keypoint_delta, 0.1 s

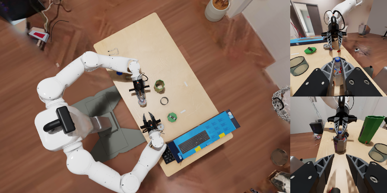R 13 1338 53, -30 51 81, 94 0 35, 36. L -22 1321 157, 21 34 -92, -98 1 -22, 14. Camera 1407, 0 99 14, 100 0 0

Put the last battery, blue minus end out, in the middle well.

R500500500504500502495500499 L500504500513501503487501497
